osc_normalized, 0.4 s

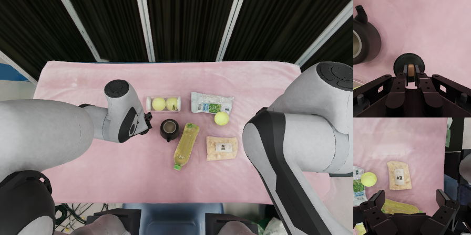R 320 -255 298, -5 1 -100, -100 1 5, 85. L 424 156 79, 0 -3 -100, -47 88 -3, 10. Camera 152 -12 873, 38 2 -93, 5 -100 0

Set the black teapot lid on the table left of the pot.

[0.000, 0.000, 0.000, 0.000, 0.000, 0.000, -1.00, -0.002, 0.010, -0.090, 0.008, -0.002, -0.001, 1.00]
